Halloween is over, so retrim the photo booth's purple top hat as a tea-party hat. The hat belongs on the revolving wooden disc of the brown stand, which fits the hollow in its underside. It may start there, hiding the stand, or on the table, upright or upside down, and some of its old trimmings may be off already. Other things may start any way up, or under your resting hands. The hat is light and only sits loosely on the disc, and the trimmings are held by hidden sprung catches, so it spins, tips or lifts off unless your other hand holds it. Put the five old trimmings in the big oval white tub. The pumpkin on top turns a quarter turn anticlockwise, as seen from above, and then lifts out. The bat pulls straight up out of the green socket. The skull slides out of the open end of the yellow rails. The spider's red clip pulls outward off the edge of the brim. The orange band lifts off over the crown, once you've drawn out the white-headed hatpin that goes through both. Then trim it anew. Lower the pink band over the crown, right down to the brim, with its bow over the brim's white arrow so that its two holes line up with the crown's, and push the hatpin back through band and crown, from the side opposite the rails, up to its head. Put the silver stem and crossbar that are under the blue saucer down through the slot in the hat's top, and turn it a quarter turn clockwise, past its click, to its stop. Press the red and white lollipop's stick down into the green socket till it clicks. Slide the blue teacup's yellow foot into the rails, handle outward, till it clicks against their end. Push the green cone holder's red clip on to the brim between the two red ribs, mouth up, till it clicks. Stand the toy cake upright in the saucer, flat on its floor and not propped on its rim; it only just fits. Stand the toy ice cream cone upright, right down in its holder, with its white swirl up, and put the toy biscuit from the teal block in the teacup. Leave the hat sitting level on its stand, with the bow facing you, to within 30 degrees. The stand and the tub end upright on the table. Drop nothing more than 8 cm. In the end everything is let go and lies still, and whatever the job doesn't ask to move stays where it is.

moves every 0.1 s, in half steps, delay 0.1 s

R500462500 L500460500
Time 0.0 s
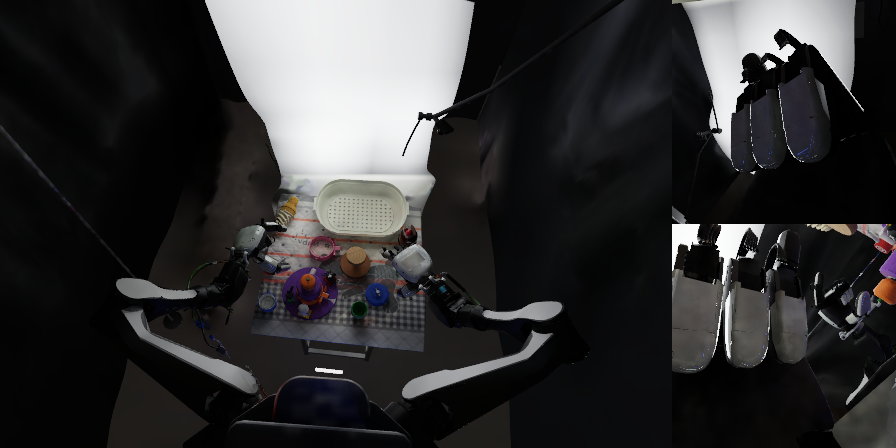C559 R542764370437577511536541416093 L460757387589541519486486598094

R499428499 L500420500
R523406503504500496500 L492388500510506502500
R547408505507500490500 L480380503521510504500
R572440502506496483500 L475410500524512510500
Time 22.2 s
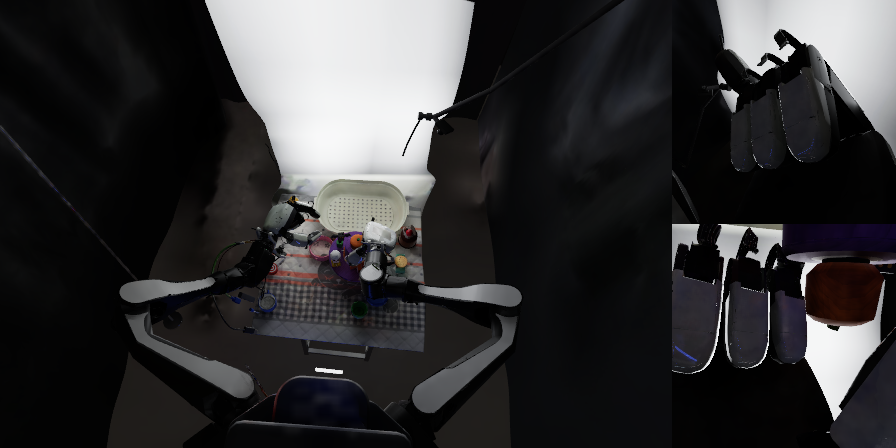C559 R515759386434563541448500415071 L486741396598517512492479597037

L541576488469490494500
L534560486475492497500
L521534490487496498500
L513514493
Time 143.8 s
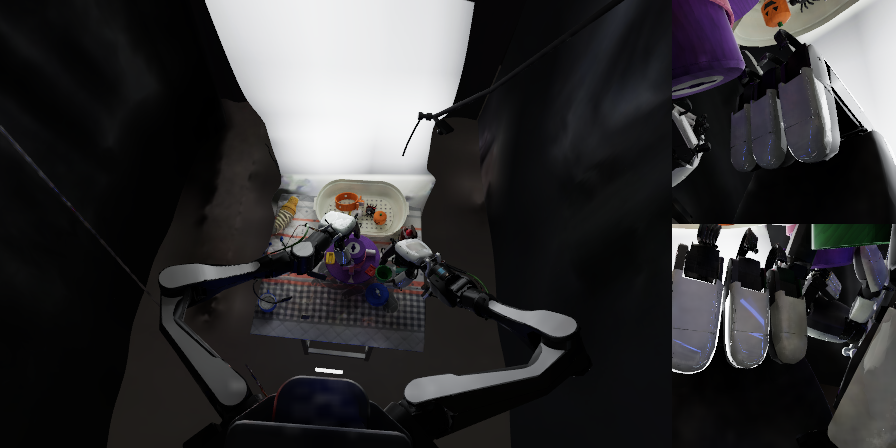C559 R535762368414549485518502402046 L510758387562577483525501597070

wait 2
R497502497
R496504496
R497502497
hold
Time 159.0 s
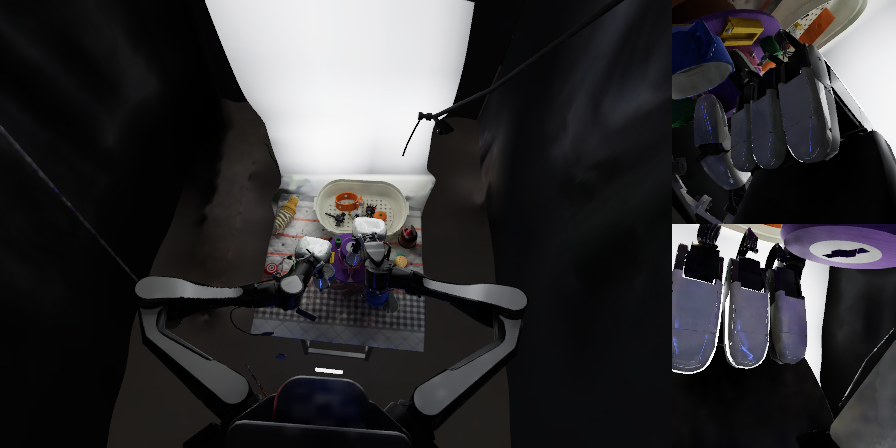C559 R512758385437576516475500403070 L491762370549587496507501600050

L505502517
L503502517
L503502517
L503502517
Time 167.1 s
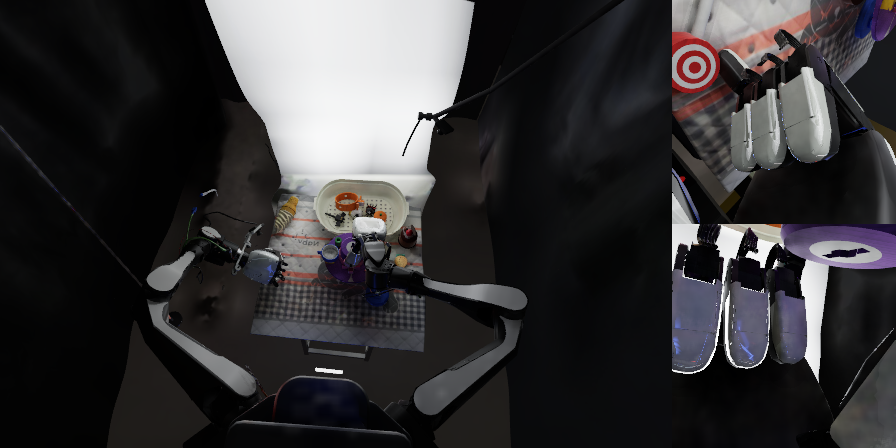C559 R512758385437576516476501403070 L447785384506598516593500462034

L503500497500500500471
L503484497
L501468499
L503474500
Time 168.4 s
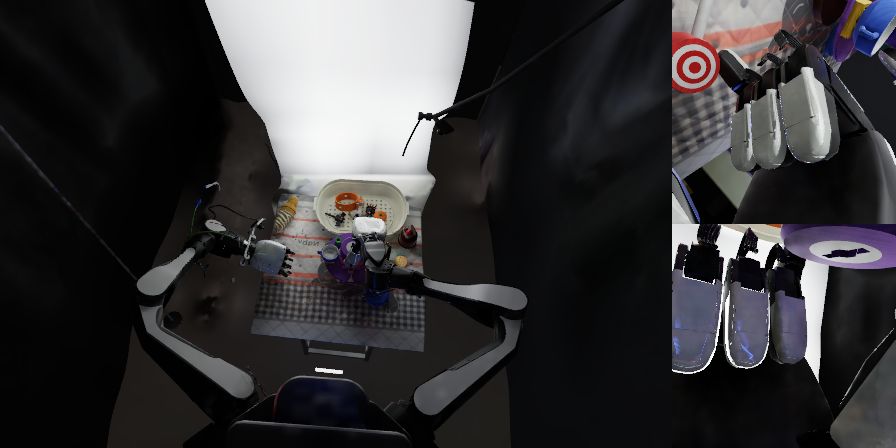C559 R512758385437576516476501403070 L454776383505600496598495480034

L569392502465466484490
L557404503463462485490
L549416508462460487490
L541436510459462490490
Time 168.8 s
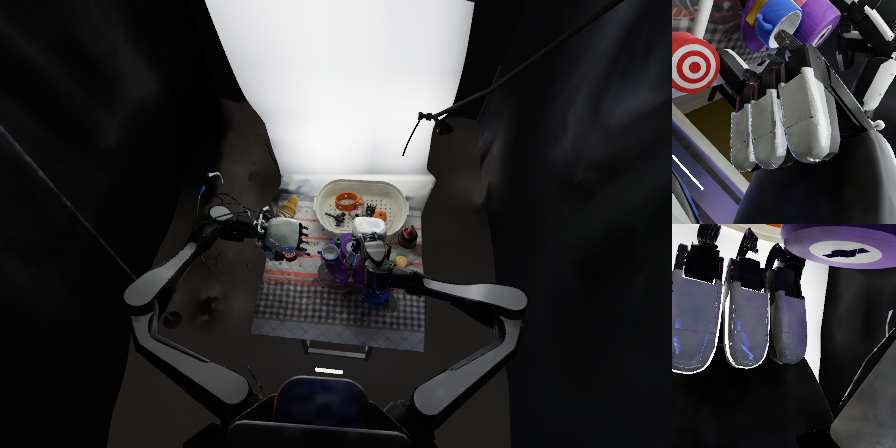C559 R512758385437576516476501403070 L466757382518593470598484510034

L538446516460462491490
L535458522459462493490
L539464526458462491490
L542474532456462492490
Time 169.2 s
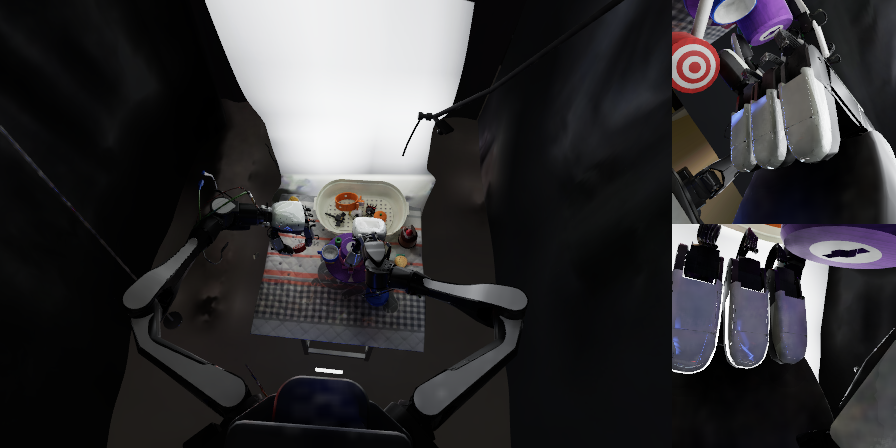C559 R512758385437576516476501403070 L473747383535578448590487541034

L543478536456462492490
L548484540456462490490
L551486540456464490490
L555492542456466490490
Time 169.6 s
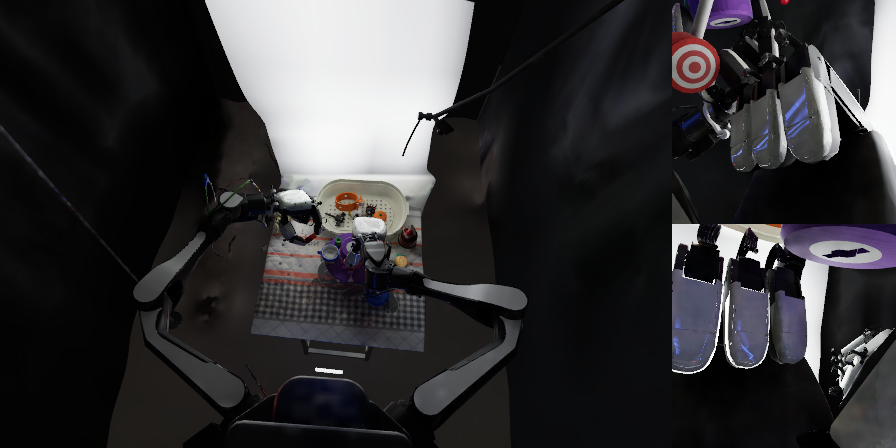C559 R512758385437576516476501403070 L481742389555555437575501566034

L560494542458468488490
L562498537461472488490
L561504530463476488490
L558514519469484488490
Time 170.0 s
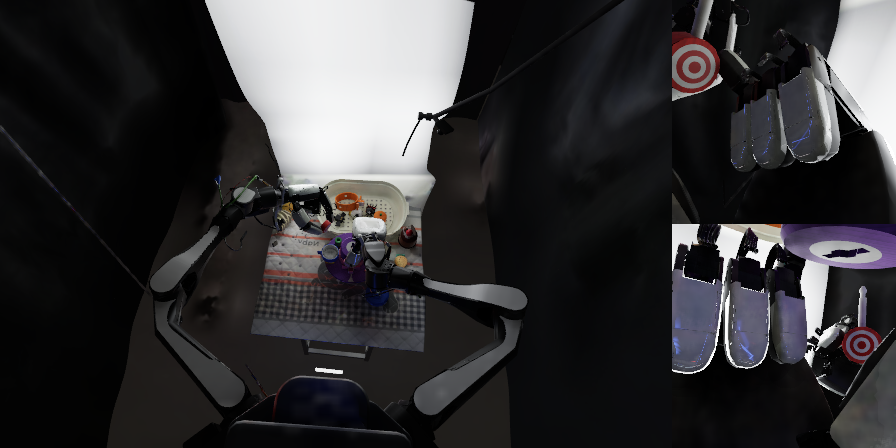C559 R512758385437576516476501403070 L491740397573530439559517579034

L556522512475490488490
L537544503485496493490
L520562500493498499490
L506546497
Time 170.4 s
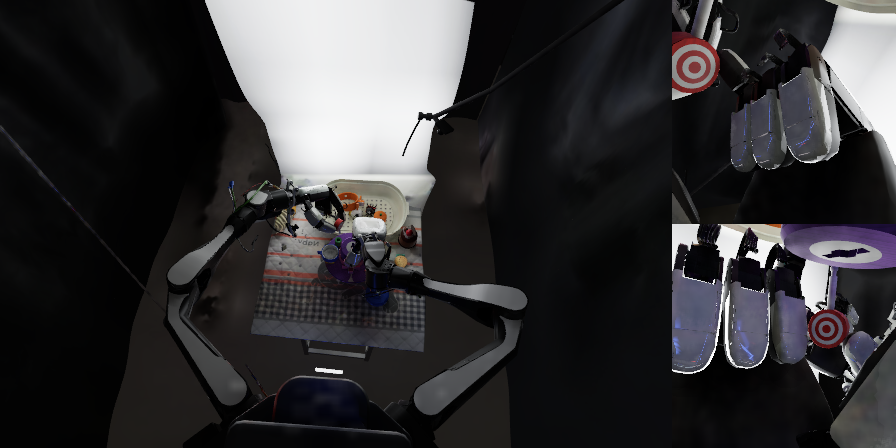C559 R512758385437576516476501403070 L499745399579516440556524580034

L501520499
hold
hold
hold
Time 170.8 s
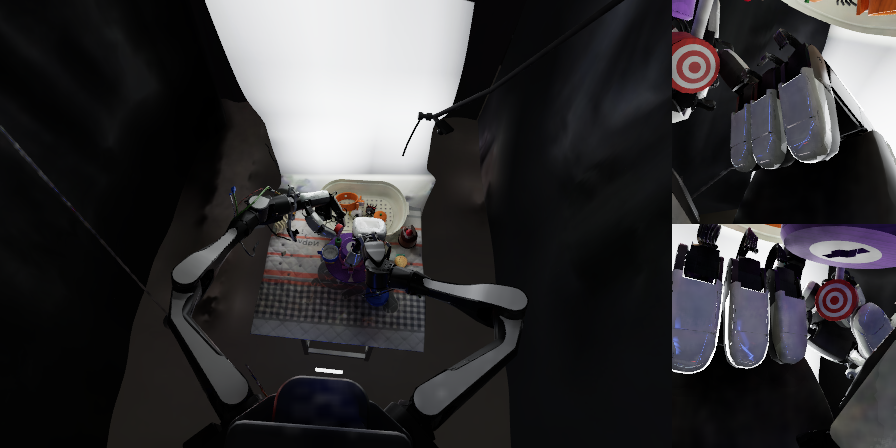C559 R512758385437576516476501403070 L499749398579517441555526580034

L501500501496500504490
L503502503490500507490
L503502503490500510490
L504500501489500511490
L504500501494502506490
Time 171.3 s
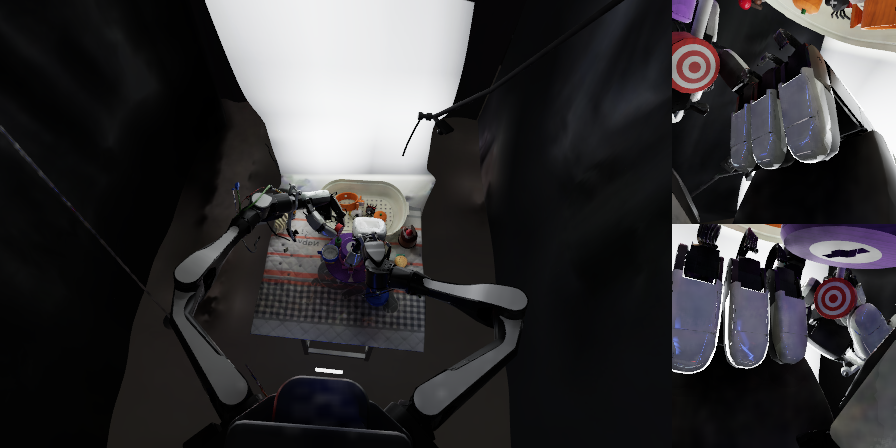C559 R512758385437576516476501403070 L499750399579516440552535578034

L503498503
hold
hold
hold
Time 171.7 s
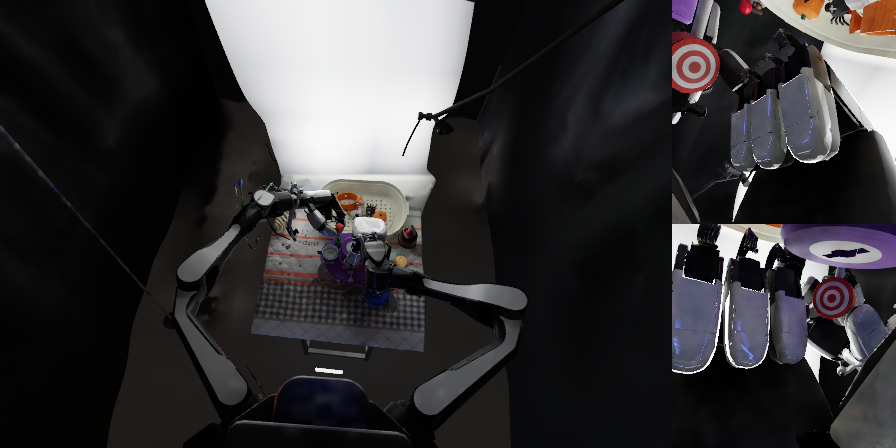C559 R512758385437576516476501403070 L499750399578516439552537577034

L501500499
L501502499499500501490
L501508499
L501514499
L500518500
L499522499
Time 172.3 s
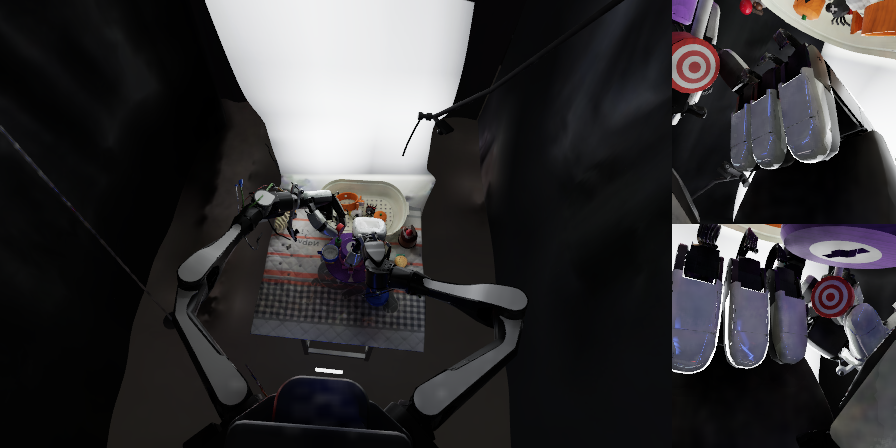C559 R512758385437576516476500403070 L500750399578516439553537577034

L497526500
L500532497
L500530497
L501534496501502507490
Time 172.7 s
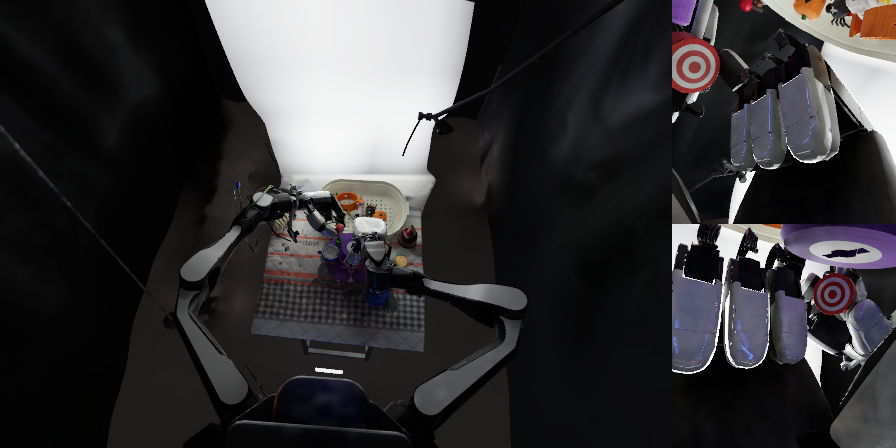C559 R512758385437576516475500403070 L500751399579512440553536577034

L501540496503502509490
L501544496503502509490
L501542496504502510490
L503542494504502513490
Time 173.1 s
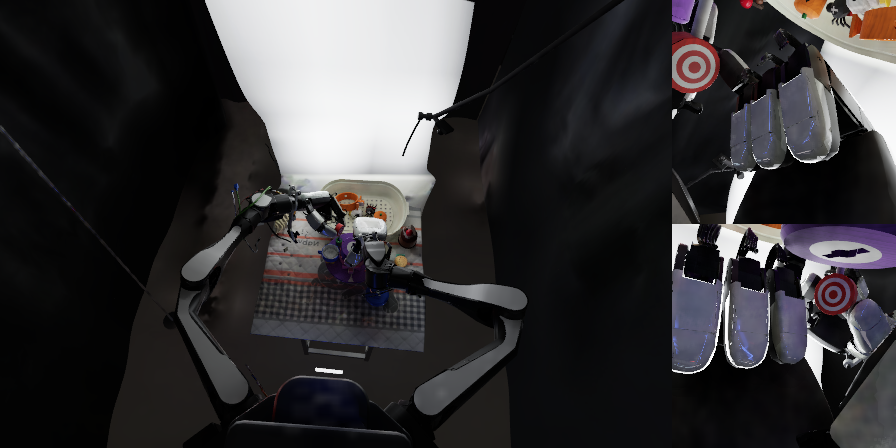C559 R512758385437576516475500403070 L499751400579510440553536577034

L504532496504502513490
L503502500
hold
hold
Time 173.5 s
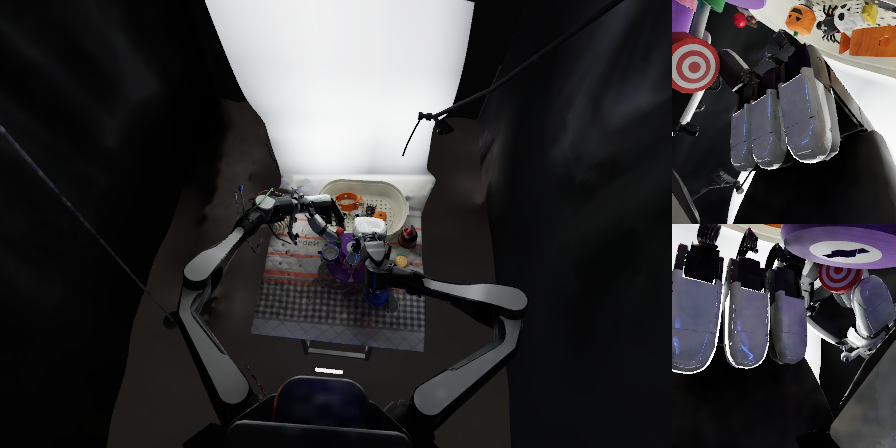C559 R512758385437576516476500403070 L500756399578516440552538577034

hold
hold
R499500499 L499502499500500500529
R499498499 L499502499500500500529
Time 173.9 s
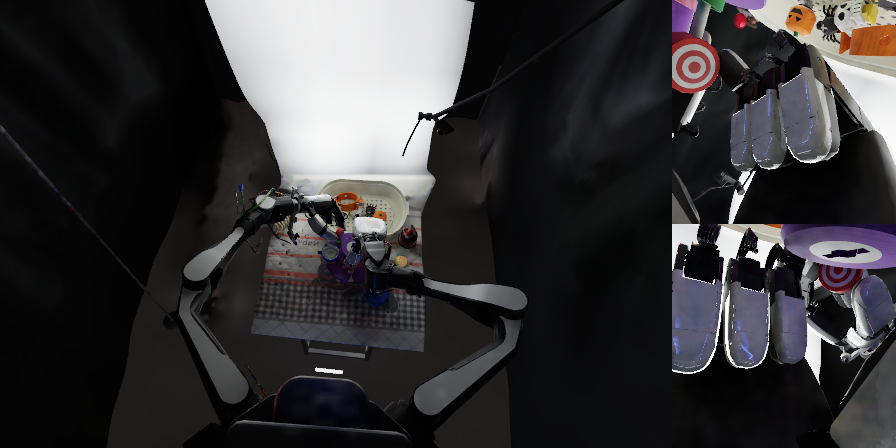C559 R512758385437576516476500403070 L500756399578516440552537577034

R500498500500500500527 L483498511500500500524
R500498500500500500527 L466492525500500500514
R518476496500500500523 L457490534500500500509
R535452493501502501513 L454490539500498500507
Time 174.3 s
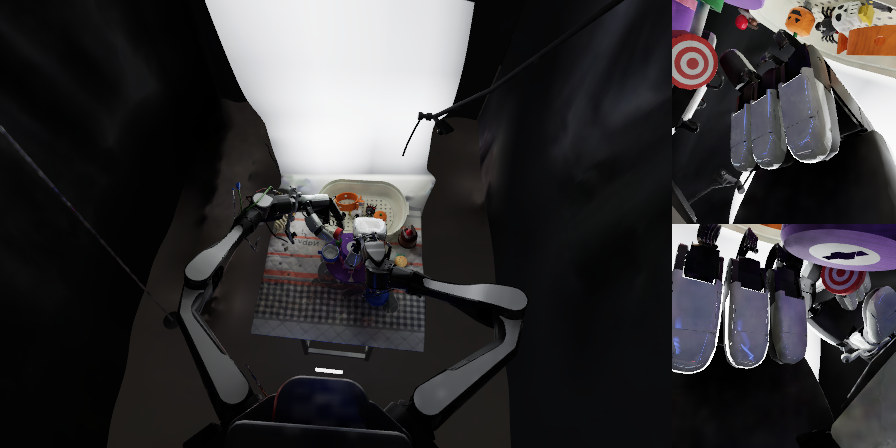C559 R512758385438577515476500403081 L496756401577516438553538576049

R548440484507498504508 L474494525500498500506
R558442477513494504506 L494498511500498500505
R549454450524482502500 L504498501501500499505
R537462430533472499496 L506498497500502497505
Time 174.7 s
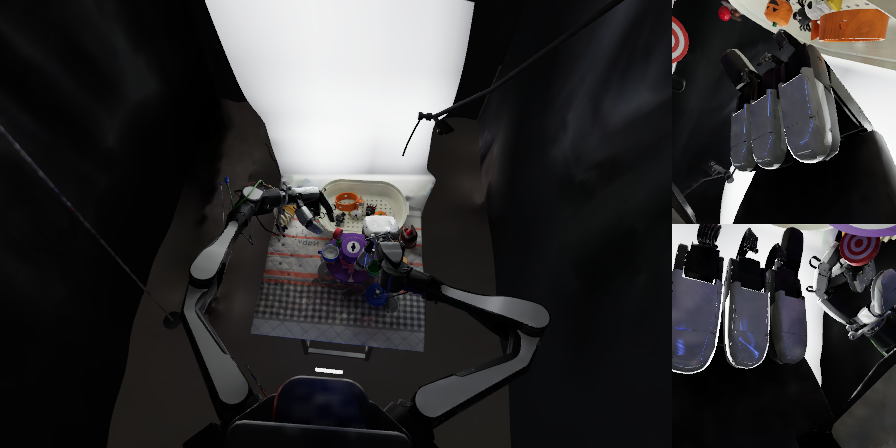C559 R520749381437576517481506402087 L491755405578517440551538577051

R515466404533460493486 L504498499499502499505
R500466388531454489488 L503500500500500500505
R484468384530450485481 L501500501500500500505
R477476382527448479486 L499500501500500500505
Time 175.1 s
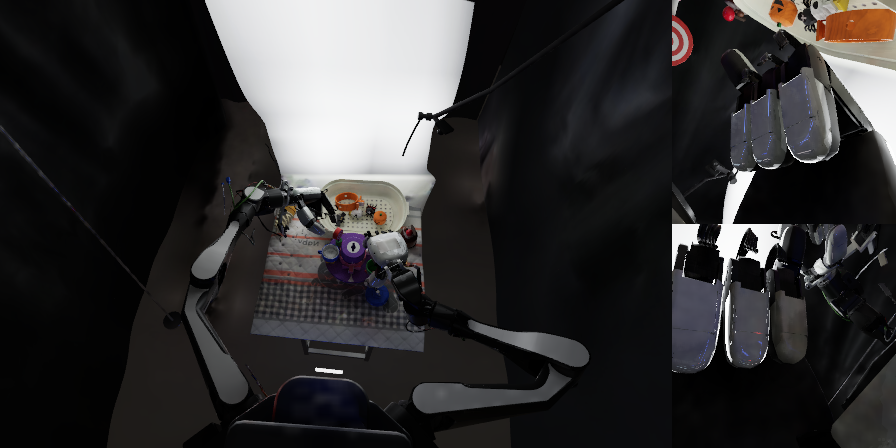C559 R521743367435574517504526403080 L492755405578516439552537577051

R474484394524450476480
R477490405524452471486
R484498426527454468480
R488502445527456468486
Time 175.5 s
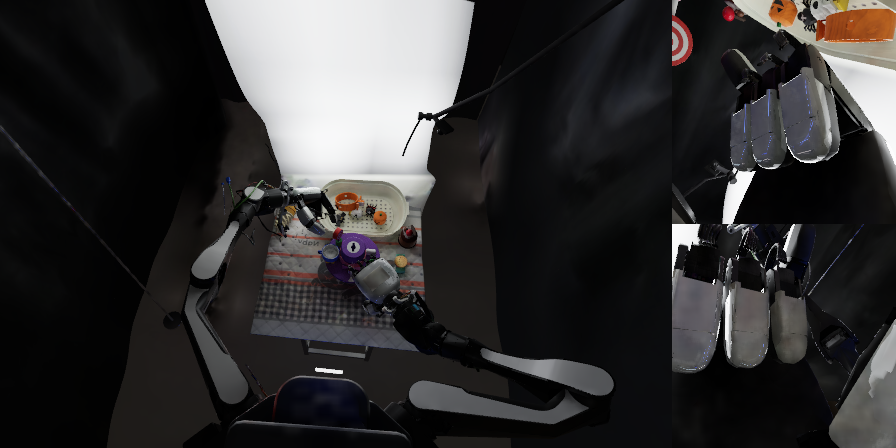C559 R515739344443582508545539420056 L492755405578516439552537577051

R497506475531460466481
R503508497534460469487
R508512526537462472489
R516516551541464474495
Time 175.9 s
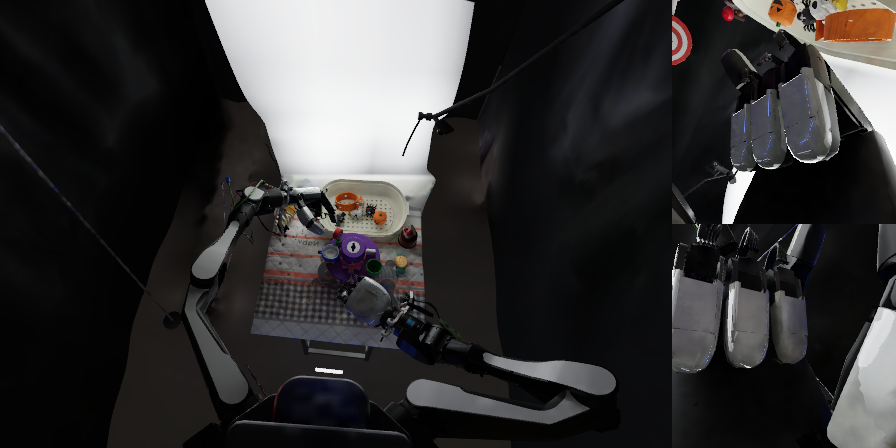C559 R514741339460591512575540447036 L492755405578516439552537577051

R518526569541462476500
R519536577540460478500
R523554578536458476500
R526568575533458473500
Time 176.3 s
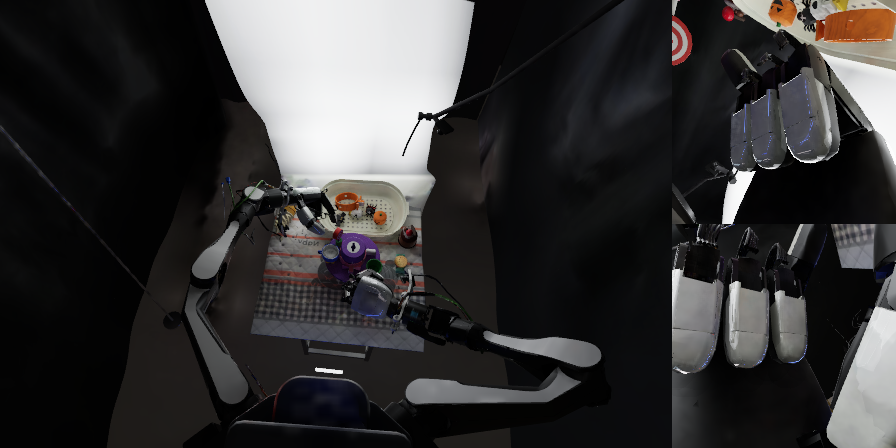C559 R517746351470591528591536481033 L492755405578516439552537577051

R533582557524458471500
R541590539517460469500
R544582516510468468500
R545572500503476469500
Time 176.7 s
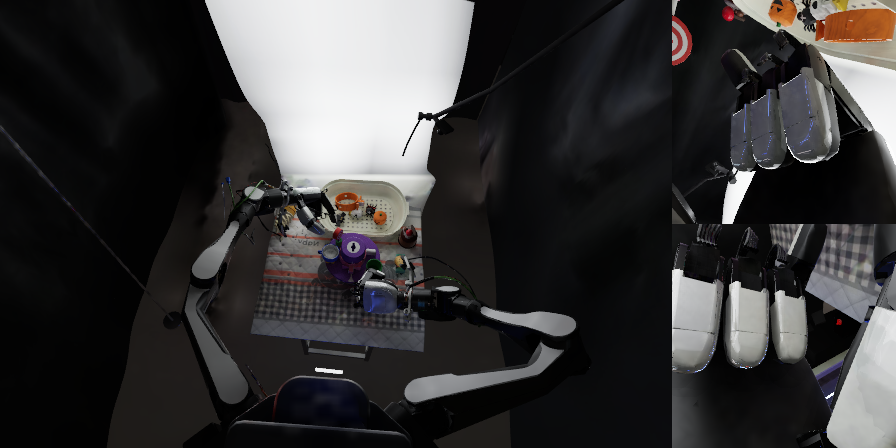C559 R524762359481592535598516511033 L492755405578516439552537577051

R538550490502482476500
R533536488500486480500
R520516495499494490500
R507502501
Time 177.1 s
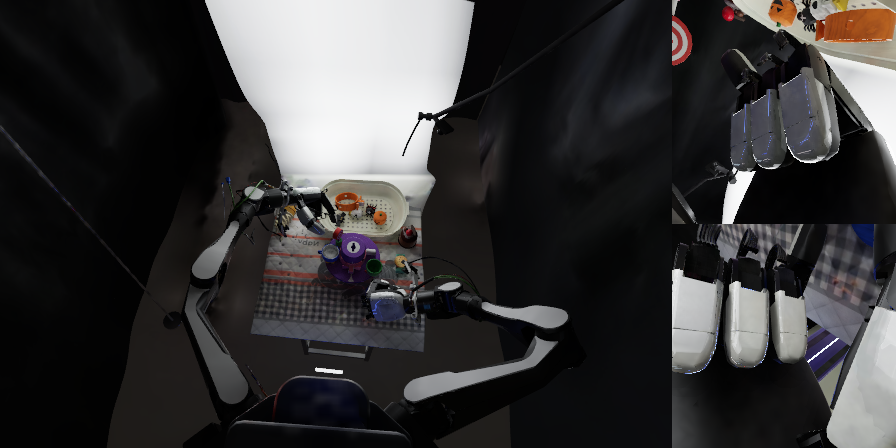C559 R531772357492594534597500523033 L492755405578516439552537577051

R500498506
R499498504
R499498504
R500496503
R497496503
R499496504
R500496503
R500498503
R500498503
R499496504
R499496504
R497512508501498501500
R494528514501494501500
R494534514
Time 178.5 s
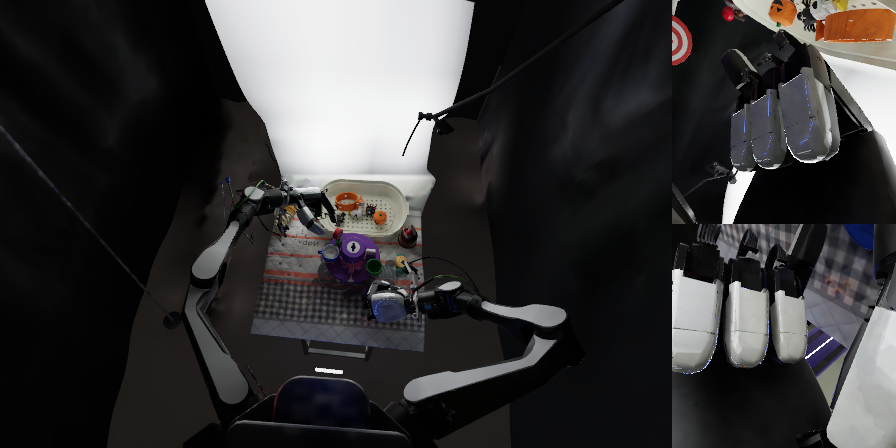C559 R532774357491594534597500525033 L492755405578516439552537577051

R493532515
R494528514
R494524511
R496518510
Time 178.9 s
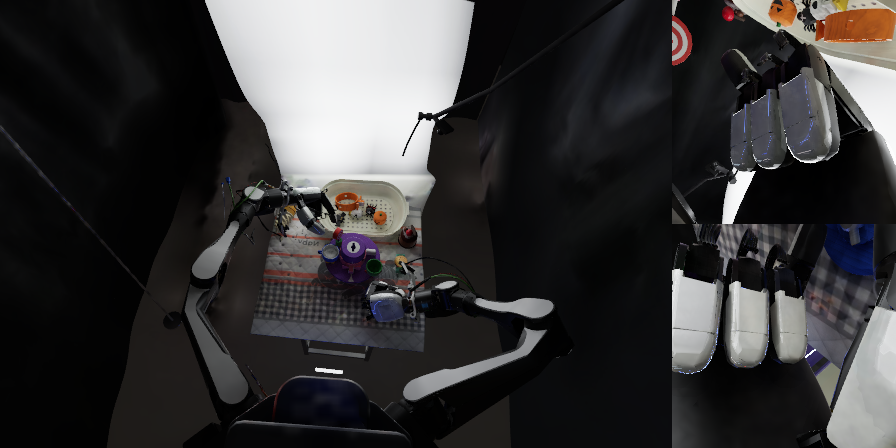C559 R531780360491594534596499527033 L492755405578516439552537577051

R497508506500500500470
R497502503500500500470
R496500501499500501481
R497500500499500501490
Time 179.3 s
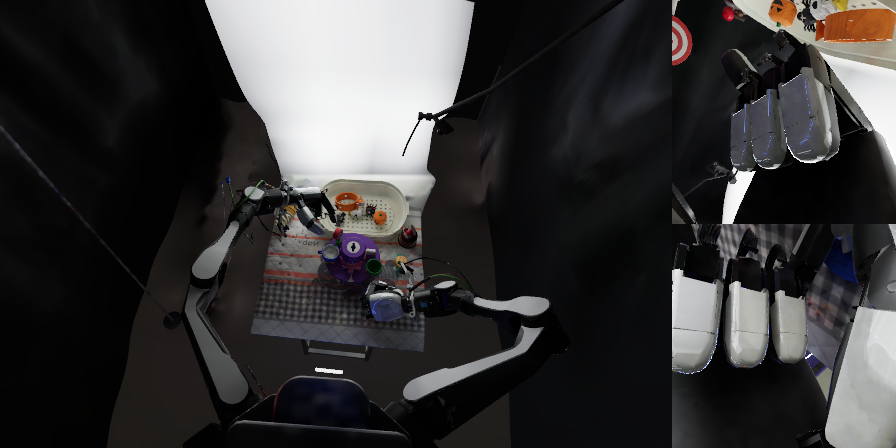C559 R531781360490594534596500527014 L492755405578516439552537577051

R497500500500500500491
R497502500500500500491
R497488500
R499474501
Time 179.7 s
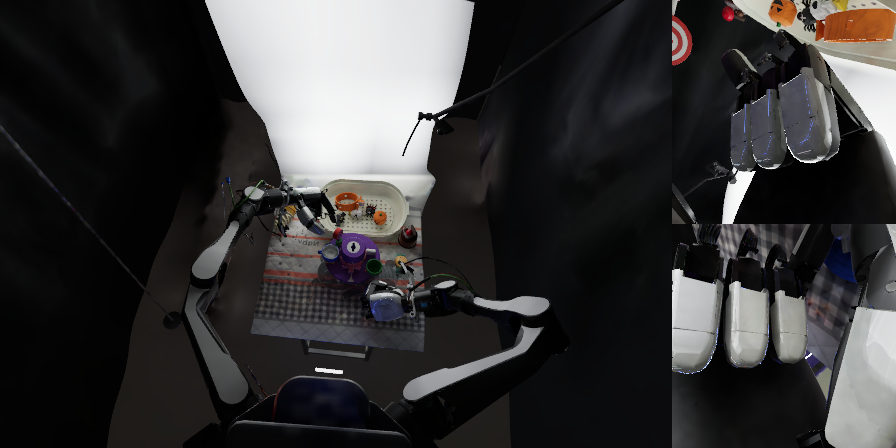C559 R531781361490594534596500527012 L492755405578516439552537577051

R499476504500502500495
R496484504
R499492504
R499494501
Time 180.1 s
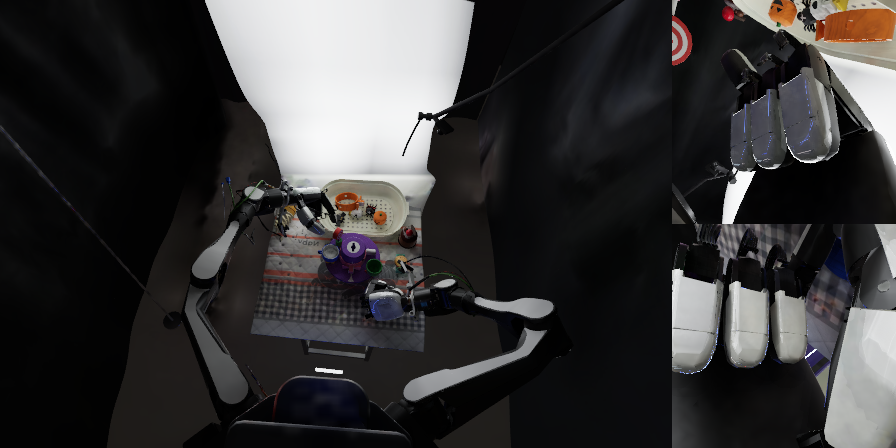C559 R530779360491594533596500527008 L492755405578516439552537577051

R499496501
R499496501
R497496503
R497494503
R497496503
R499496501
R499496501
R497496503
R499496504
R497496503 L527480510507488493500
R499496501 L554462523514478486500
R499496501 L569450511516474482517
R497496503 L568452498514470486517
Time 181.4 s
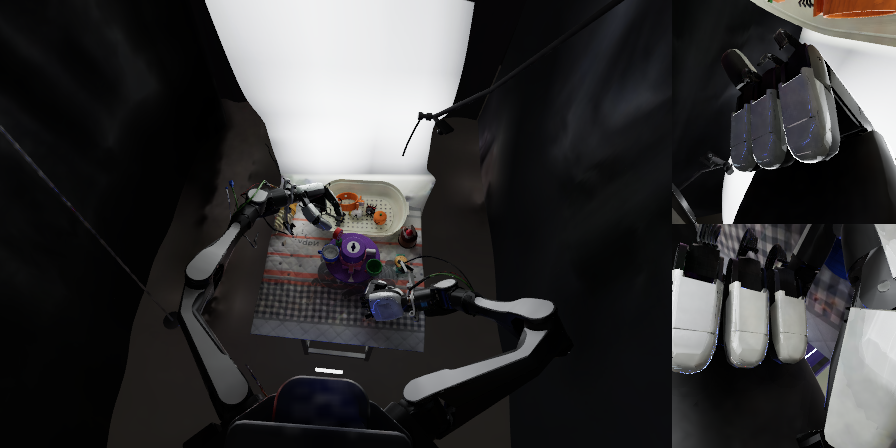C559 R530779360491594533596500527008 L498750409584516449546530584053

R497496503 L558458479509466492529
R497496503 L553460468503464494524
R497496503 L540464461494466497525
R497496503 L532466458486466497518
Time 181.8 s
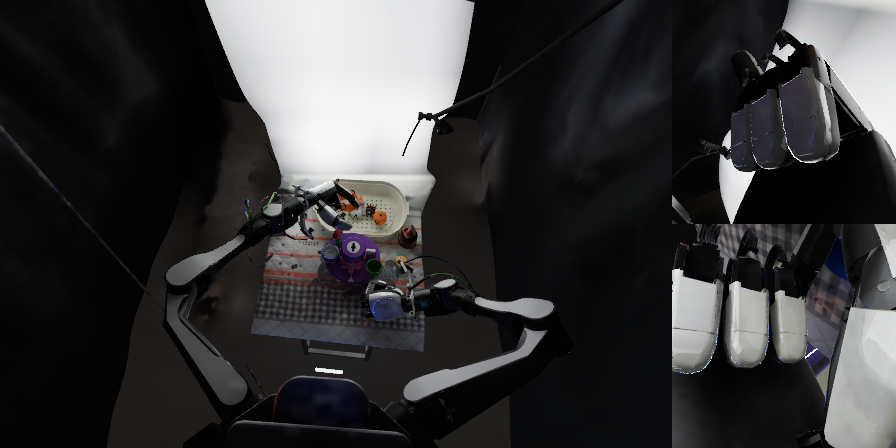C559 R530779360491594533596500527008 L510743406595513470527523594075

R499496501 L517472461482468498513
R499496501 L509474460477470500509
R499496501 L499484459476472501507
R499496501 L496488456475474500506
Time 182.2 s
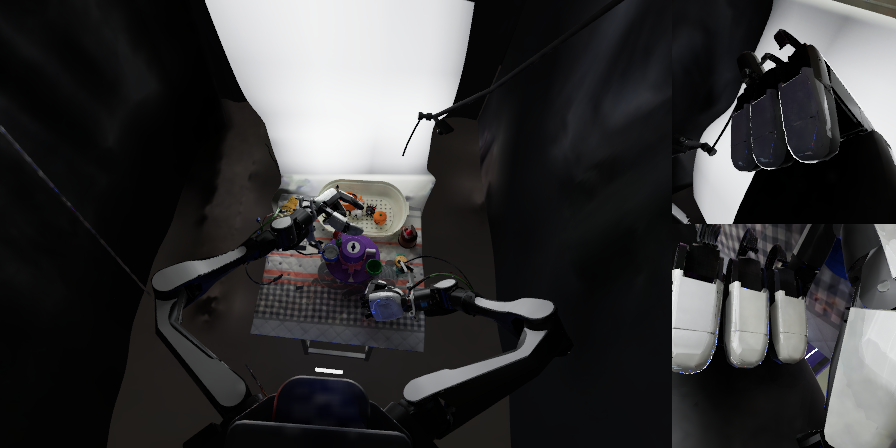C559 R530779360491594533596500527008 L514738399599510489507535593085

L489502440474476505505
L485510428472480511505
R490490493489510506497 L491508448482488507500
R483482483477518511497 L495500477494496503500
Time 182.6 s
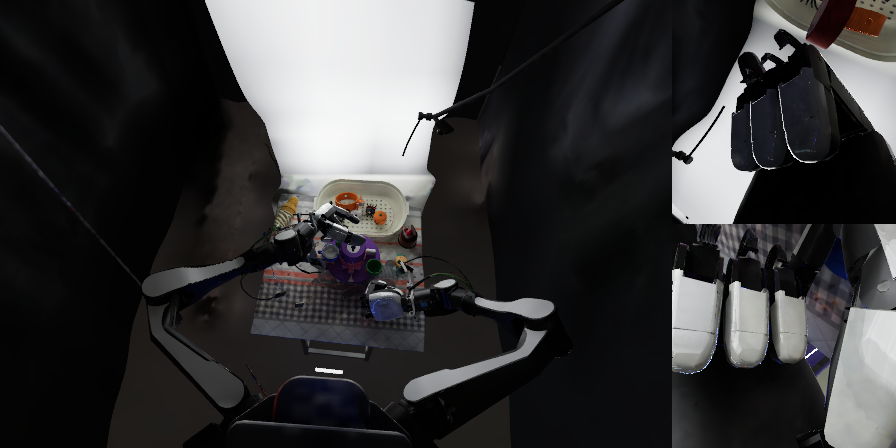C559 R530779360491594532597500526008 L513738388599513502492551586086

R469468449473518512497 L496500496
R463460419472514511497 L494500503
R466440408474516511497 L496500501
R473422415480520508497
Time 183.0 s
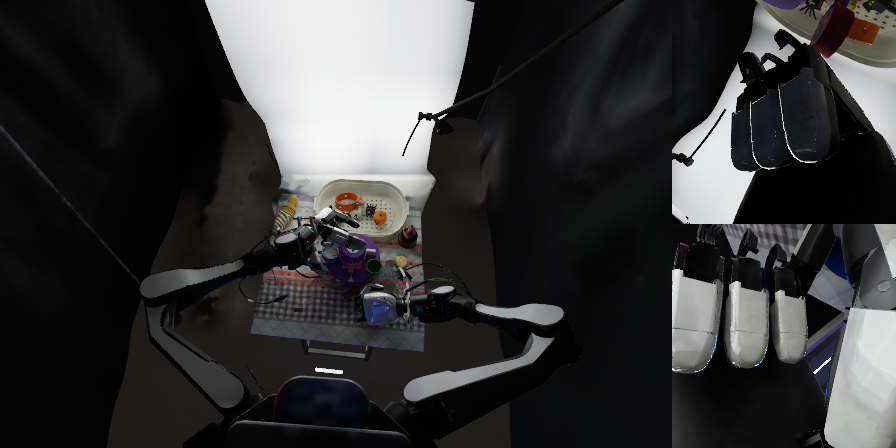C559 R525773349487598515599511513008 L513738386599513503491552585086

R492408449484536510497
R506402477486548511497
R525416514484556515497
R535430541487556518497
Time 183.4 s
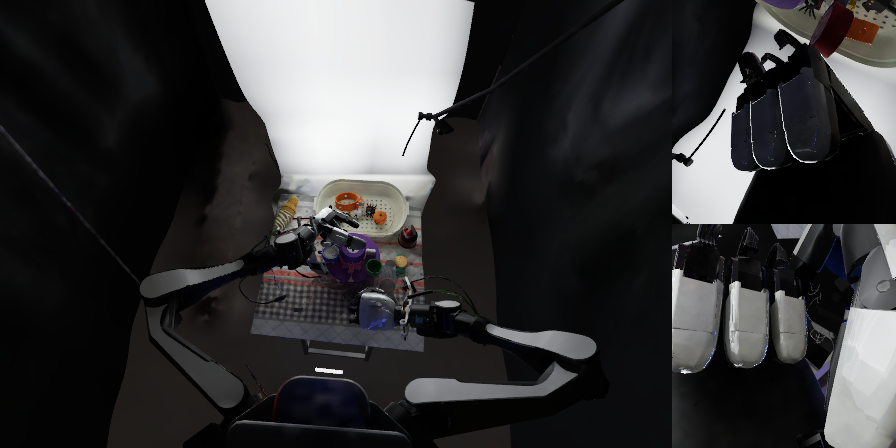C559 R522759340481598505598519491008 L513738387599513503491552585087

R539448563484552524497
R537458573483548528497
R534466584480542534497
R532472592478538538497
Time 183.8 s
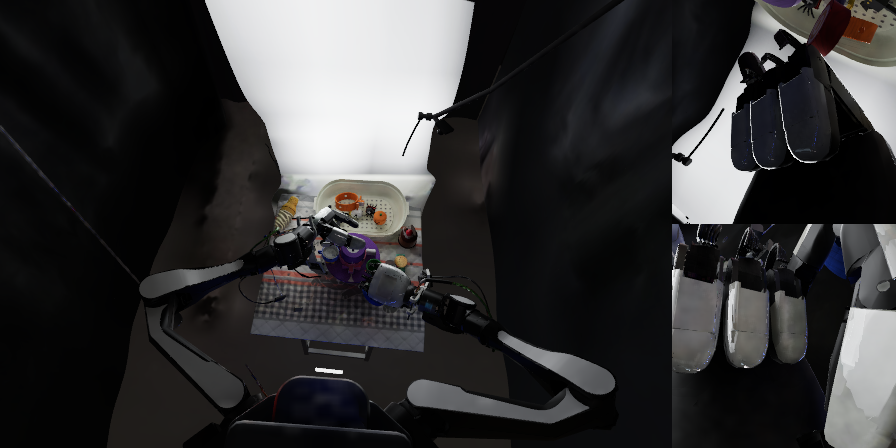C559 R529747351464593501581532451008 L512738387599513503490552585087

R520478601478532541497
R510480602477528545497
R498482600478522546497
R489484597478518546497
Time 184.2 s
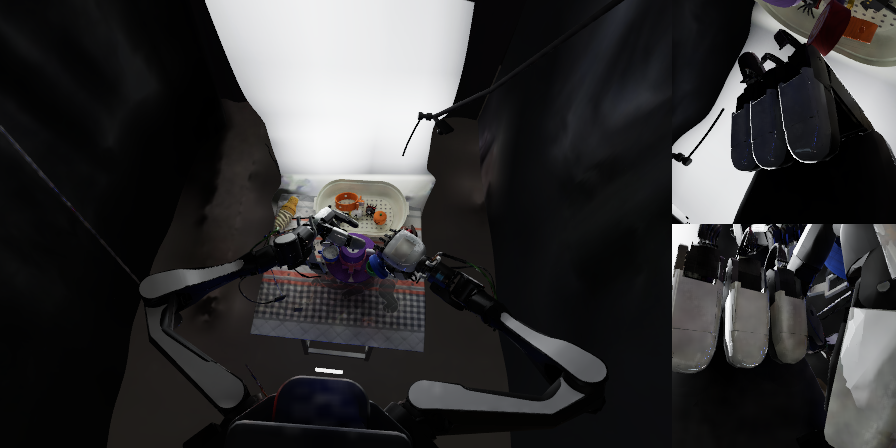C559 R533742368439579497557541429008 L512738387599513503490552585087

R482486585481514541497
R479484571484512538497
R481480549486510534497
R485476537487508530497
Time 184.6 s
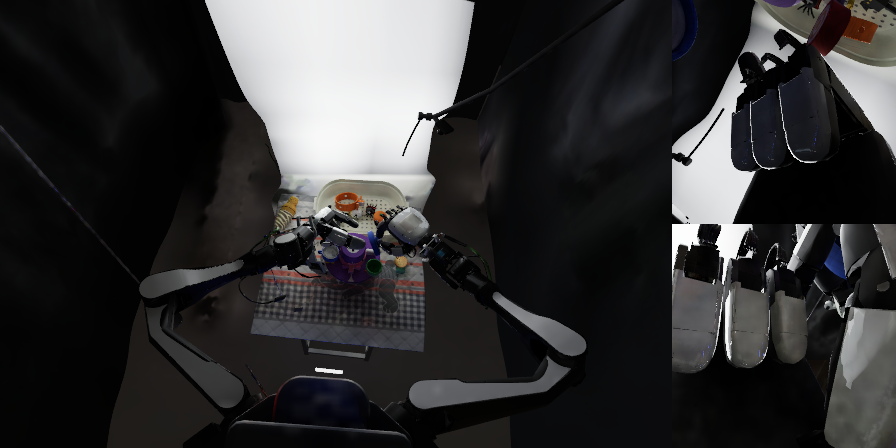C559 R530739383419558495537544418008 L512738387599513503490552585087

R493484521493504515497
R498492510
hold
hold
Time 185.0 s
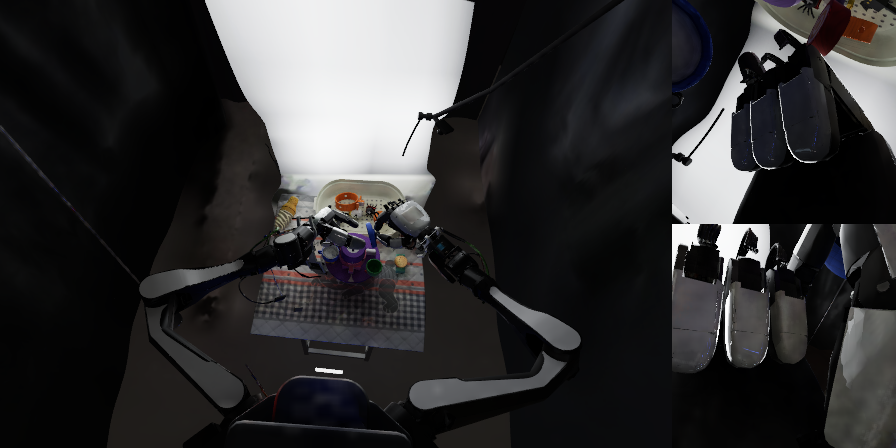C559 R529737386413550495530543415008 L512738387599513503490552585087

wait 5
L516502502
L528504500
L530504496
L531506495
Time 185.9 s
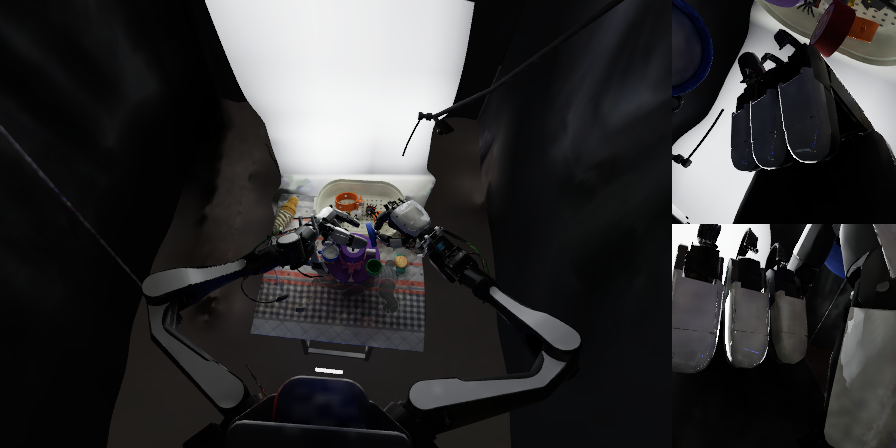C559 R529736386413549495530543415008 L514738387599514504490551585087

L525506497501502499500
L524504499
L517506497
L517506497
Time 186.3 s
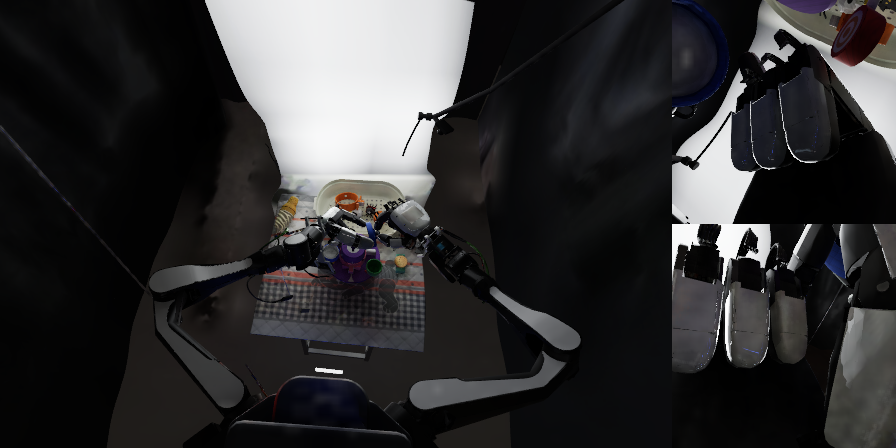C559 R529736386413549495530543415008 L518738387599513503491550586087

L517506497
L520506497
L518506496
L511506497499500501460
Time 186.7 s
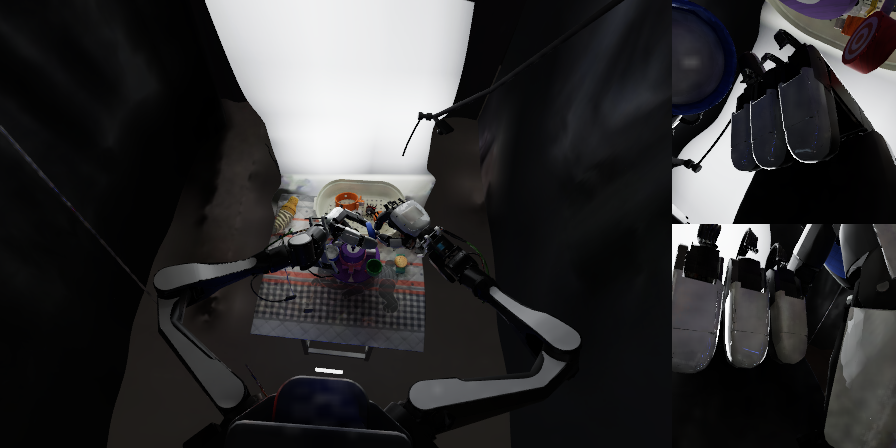C559 R529736386413549495530543415008 L521739387599513503491550586087

L506504497499500501460
L504504499499500501460
L506502497500500500460
L504502496500502500460
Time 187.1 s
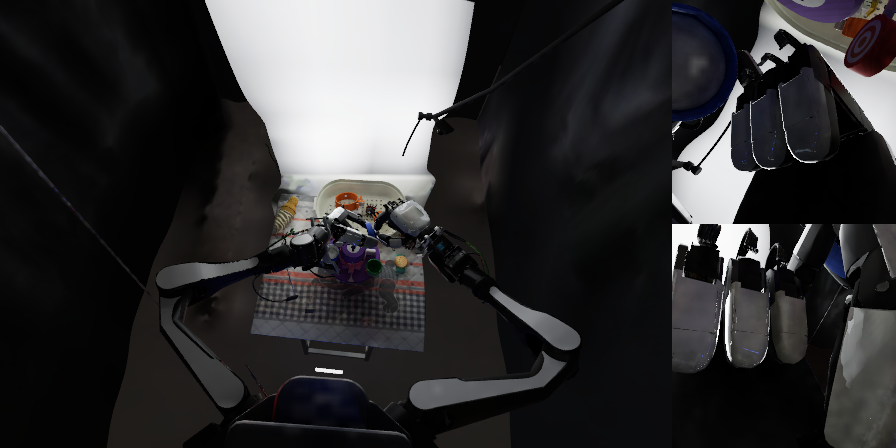C559 R528736386413549494530543415007 L521739388599513504490550586069

L504502496500502500460
L503502497
L503502497
L503502497
L504502496
L504502496
L503502497
L503502497
L503502497
L503502497
L503502497
L503502497
L503502497
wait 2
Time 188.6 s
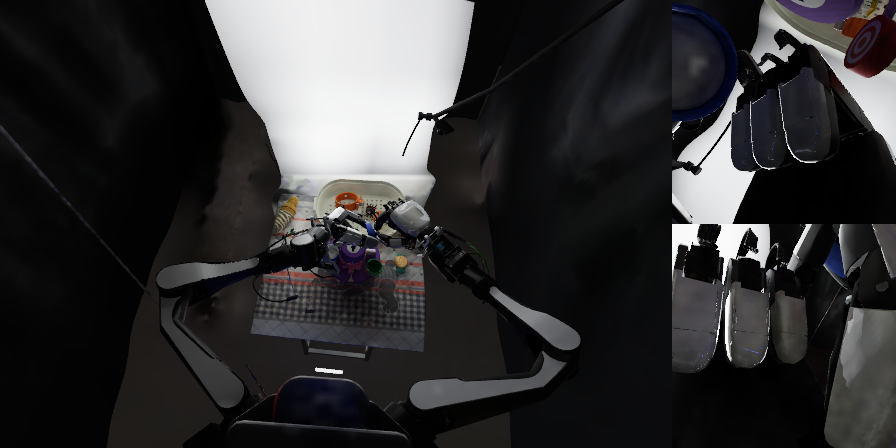C559 R529736386413549494530543415007 L521739388599513504490550586069

hold
R500500500500500500527
R500500500500500500527
R527486502500500500518
R552472502500500500512
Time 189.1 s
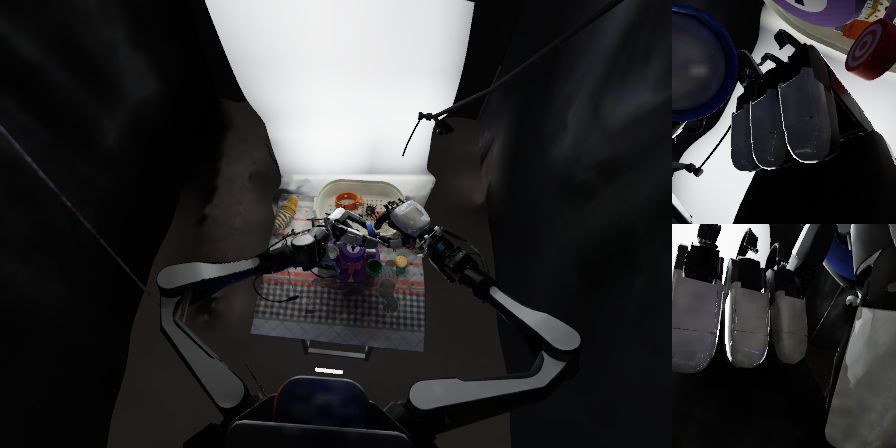C559 R529736386413549494530543415017 L522740387599514503490550586069

R572452508503506503508
R585438512504514507506
R582418506505518517507
R576404501507522524506
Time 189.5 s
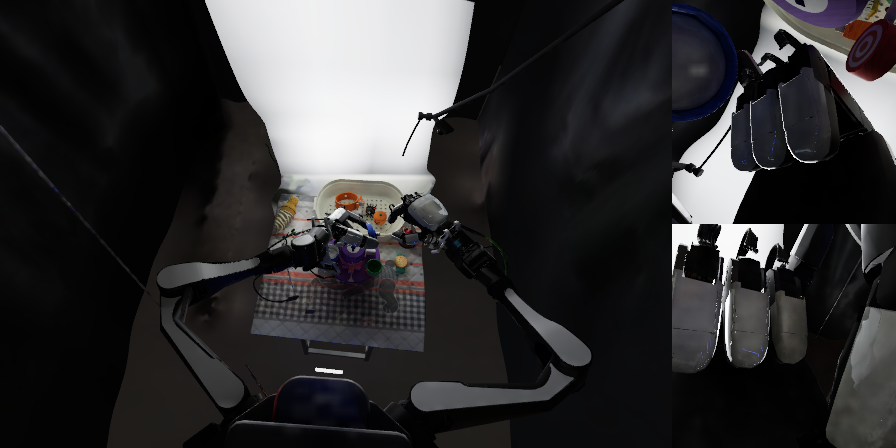C559 R539727386410543496525544414022 L522740387599514503490550586069

R572396488508524531512
R568394475508522537512
R556398457508518540518
R549398447509516541515
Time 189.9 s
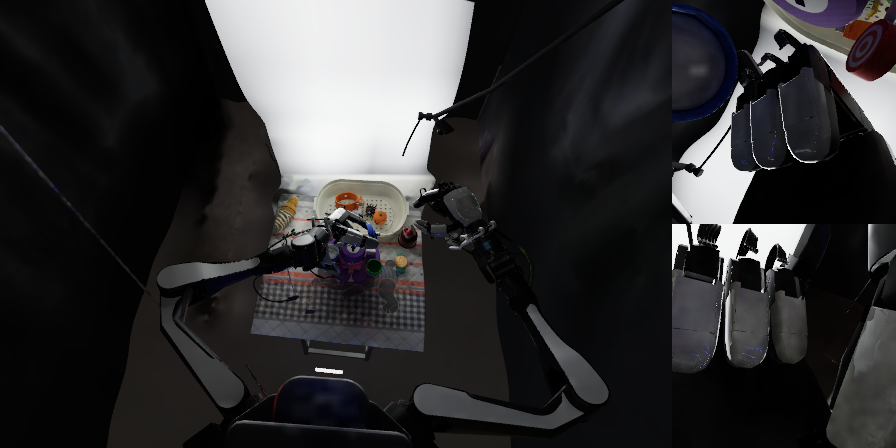C559 R552707384403522511502552415029 L522740387599514503490550586069

R522404431509512544523
R501410421514510545519
R451460439502506537527
R414506464494504528522
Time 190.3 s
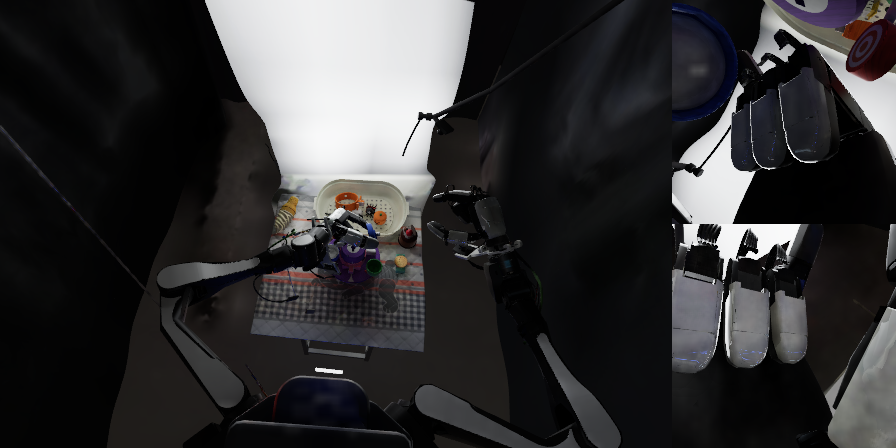C559 R556689373403492521478556420046 L522740387599514503490550586069

R405560492480502517517
R411592509473500510511
R433610518470502504507
R446616516472504503506
